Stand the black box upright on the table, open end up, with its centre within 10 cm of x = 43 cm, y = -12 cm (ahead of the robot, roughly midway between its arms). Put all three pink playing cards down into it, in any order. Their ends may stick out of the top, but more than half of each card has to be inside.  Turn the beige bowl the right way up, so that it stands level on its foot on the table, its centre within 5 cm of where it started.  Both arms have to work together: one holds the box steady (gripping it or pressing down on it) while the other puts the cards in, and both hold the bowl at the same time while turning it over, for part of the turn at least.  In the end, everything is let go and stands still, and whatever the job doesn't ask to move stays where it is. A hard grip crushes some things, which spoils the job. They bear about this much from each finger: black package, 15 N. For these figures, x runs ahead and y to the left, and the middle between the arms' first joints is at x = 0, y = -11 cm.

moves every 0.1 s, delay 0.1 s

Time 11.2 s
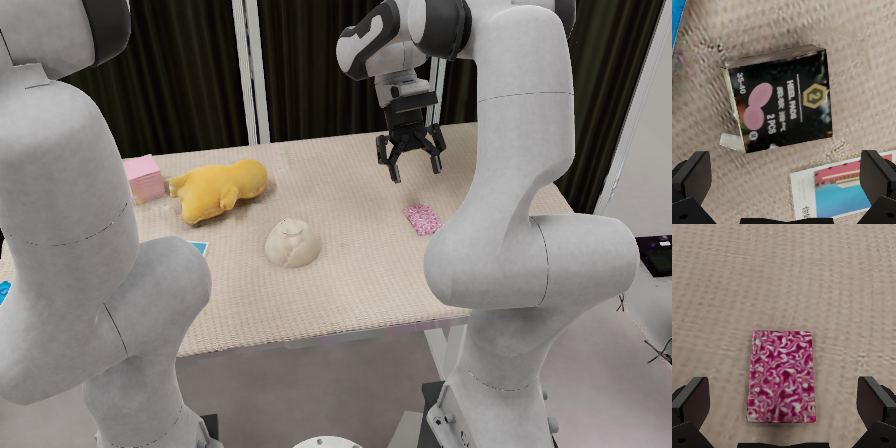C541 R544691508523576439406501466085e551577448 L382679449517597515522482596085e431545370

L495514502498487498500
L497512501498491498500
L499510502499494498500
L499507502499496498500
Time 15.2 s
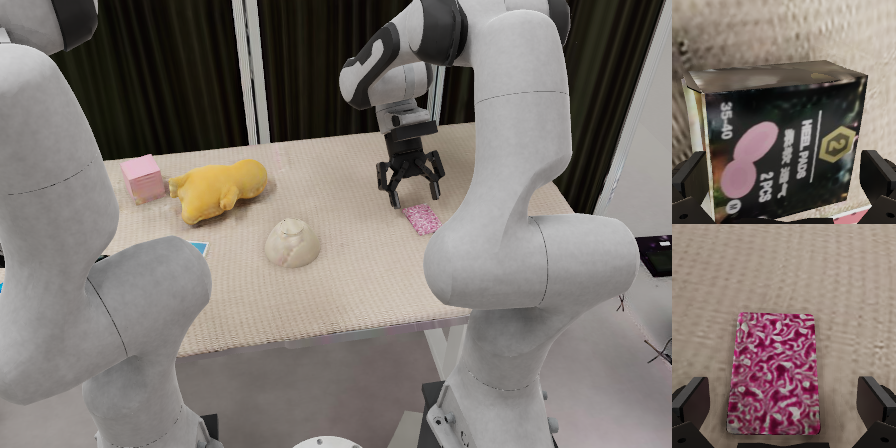C541 R545706504521576439406499466085e551582452 L385703455519590539506459591085e416552391

R504512508 L497497535520503500500
R504512508 L496496533521503499500
R504513508 L495495531521503499500
R504513508 L495496530521502500500
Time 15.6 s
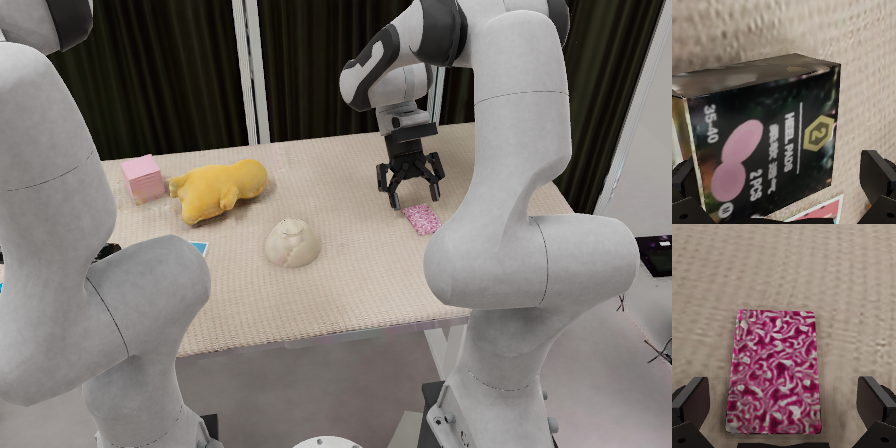C541 R545707504521576439406499466085e551582452 L386701464521580556505442581085e414553393

R504513508 L496496530521502500500
R504513508 L496498523515502500500
R503513508 L495499515509502501500
R503513508 L494496513504501501500
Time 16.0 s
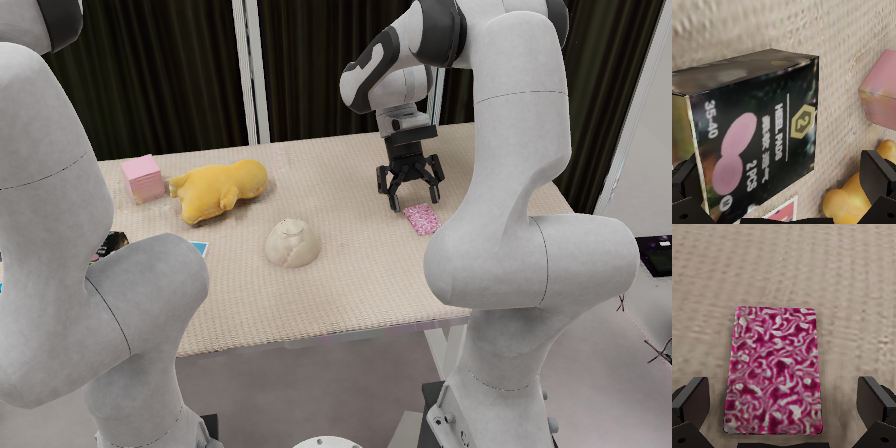C541 R545708504521576439406499466085e551583452 L386698471522570568505430571085e412554393

R504513509 L495492515
R504511509 L497488520498501501500
R504510509 L499486523494501501500
R504509509 L501484525488501502500
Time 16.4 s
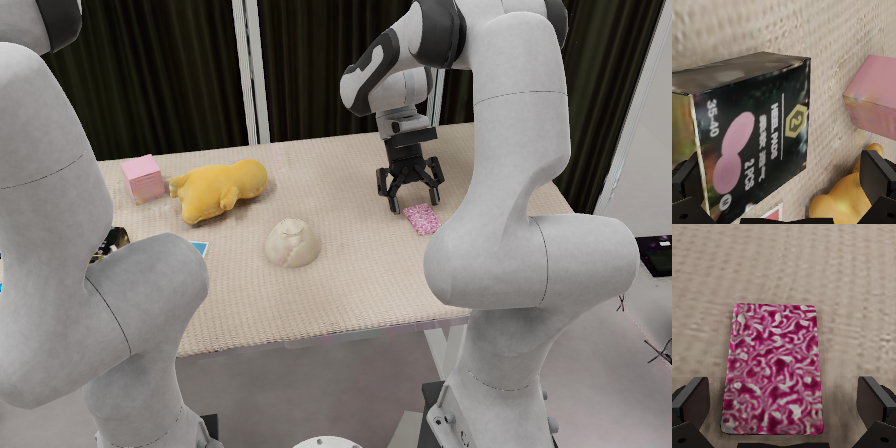C541 R545709504521576439406499466085e551584453 L385696475522570568504429571085e413554393

R503509509 L502482527485502502500
R503509509 L502482529483502503500
R503508508 L501483531482501503500
R503506506 L500488534482500503500
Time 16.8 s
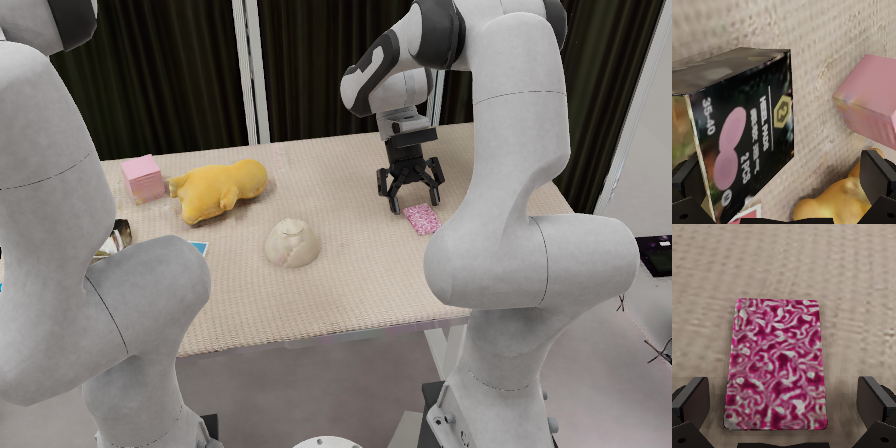C541 R545710505521577439406499466085e551584453 L386692482523578558506440579085e416553394

R502503504 L500492536482500503500
R501502504 L499498539482500503500
R502502504 L498505540482500503500
R502502504 L496513539482499503500
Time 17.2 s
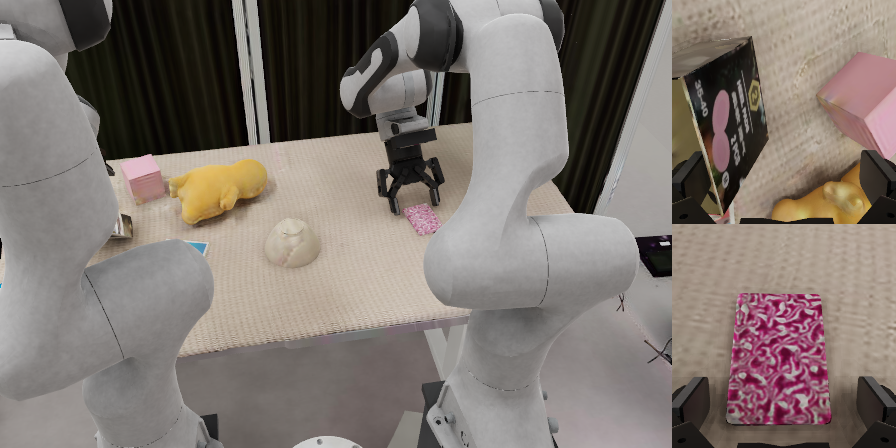C541 R545711505522576439406500467085e551585454 L388687493521589541508457590085e418554398

R502502504 L495519537483499503500
R502502504 L494509524487500501500
R502502504 L492497513492500501500
R502502504 L490484500493500502500
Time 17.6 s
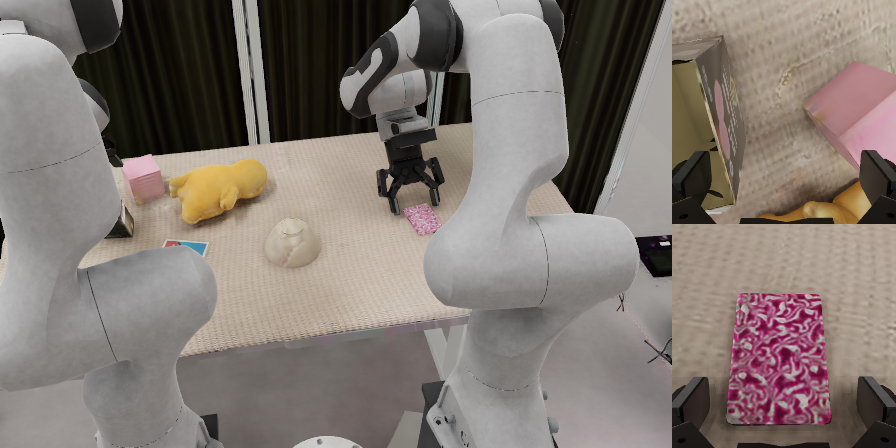C541 R545711505522576439406500467085e551585454 L389688501519594530508468595085e418557403

R502502504 L489474491492499503500
R502502504 L491471483488497504500
R502502504 L493472480487496505500
R502502504 L495476479487496505500
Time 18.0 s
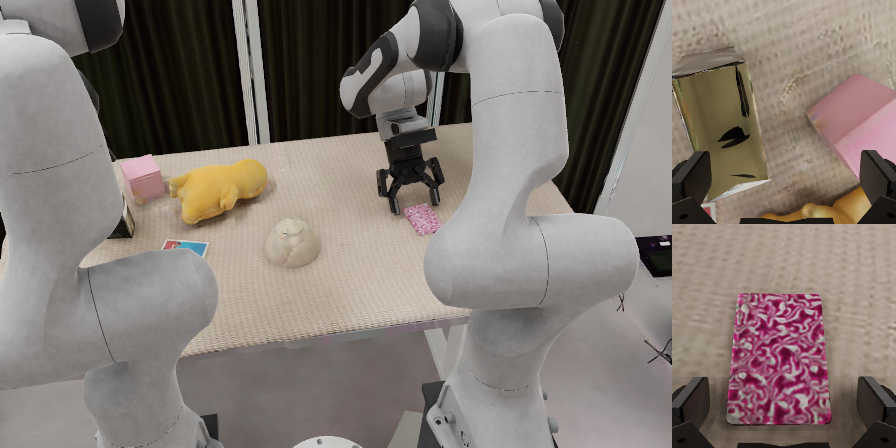C541 R545711505522576439406500467085e551585454 L385682499515596522506477597085e420555401

R502502504 L497483483489497504500
R502502504 L497488484490498504500
R502502504 L497491485490498504500
R502502504 L496492486491498504500
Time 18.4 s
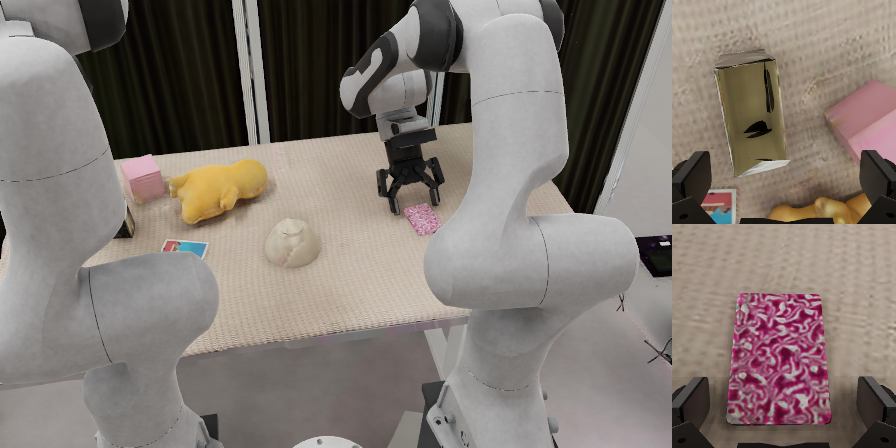C541 R545711505522576439406500467085e551585454 L385678495511598514503485599085e422553398

R502502504 L496492487491498504500
R502502504 L496491488492498503500
R502502504 L495490488492498503500
R502502504 L495490489492499504500
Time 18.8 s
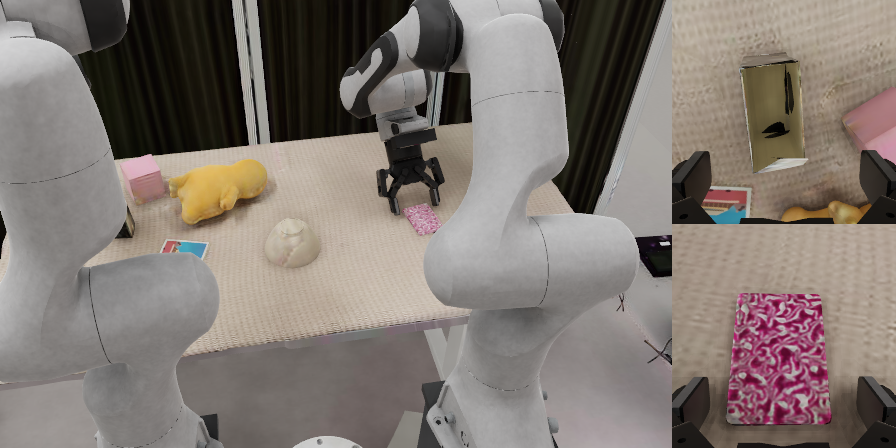C541 R545711505522576439406500467085e551585454 L384677493509599509501491600085e422553397

R502502504 L495492491494499503500
R502502504 L497494494495500503500
R502502504 L497495495496500502500
R502502504 L497496495497501502500
